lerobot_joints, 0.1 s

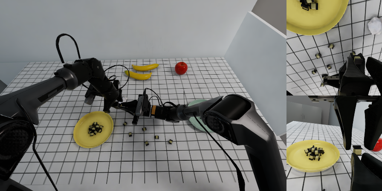R joints 35 134 -72 -46 -64 13, 359 140 91, 19 98 -3, 97 -19 14, 12. L joints -17 103 -79 -13 62 -88, 358 155 116, 11 -20 -97, 97 -19 15, 29. Camera 28 33 583, 63 2 -78, 0 -100 -3
{"right_j1.pos": 35.2, "right_j2.pos": 134.4, "right_j3.pos": -72.1, "right_j4.pos": -46.5, "right_j5.pos": -64.2, "right_j6.pos": 13.1, "right_grip.pos": 12, "left_j1.pos": -16.6, "left_j2.pos": 102.9, "left_j3.pos": -79.2, "left_j4.pos": -13.4, "left_j5.pos": 62.4, "left_j6.pos": -88.0, "left_grip.pos": 29}

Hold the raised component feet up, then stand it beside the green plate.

{"right_j1.pos": 34.4, "right_j2.pos": 133.7, "right_j3.pos": -71.0, "right_j4.pos": -47.4, "right_j5.pos": -64.4, "right_j6.pos": 13.0, "right_grip.pos": 0, "left_j1.pos": -16.4, "left_j2.pos": 102.2, "left_j3.pos": -80.0, "left_j4.pos": -13.2, "left_j5.pos": 63.8, "left_j6.pos": -88.1, "left_grip.pos": 30}
